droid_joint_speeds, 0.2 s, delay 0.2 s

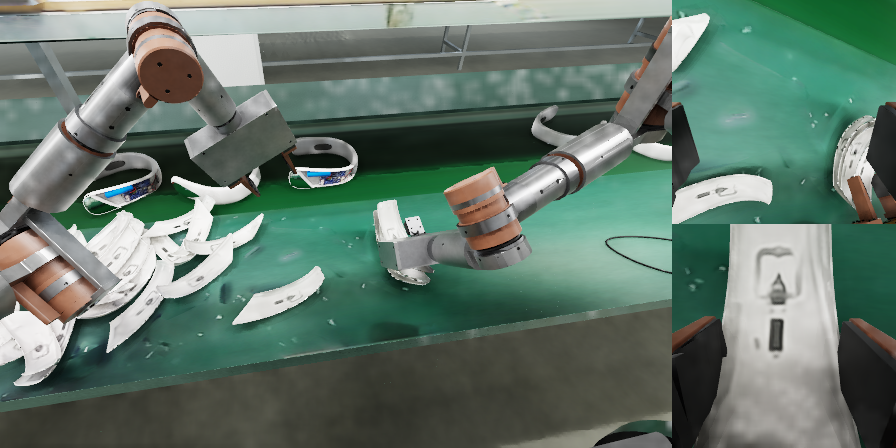R joints 4 66 -5 -124 48 98 108, 549 -222 65, 70 5 -71, 6 -100 -2, 46. L joints -158 -98 137 -84 -40 105 -91, 652 14 192, 30 -32 -90, 19 -90 39, 71. Torso joints 333. Base. Head -10 43. Camera 149 -15 532, 72 -13 -68, -18 -98 0

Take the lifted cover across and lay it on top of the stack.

[0.12, 0.07, -0.21, 0.04, 0.04, -0.15, 0.16, 0.00, 0.00, 0.00, 0.00, 0.00, 0.00, 0.00, 0.00, 0.00, 0.000, 0.000, 0.000, 0.00, 0.00, 0.00]
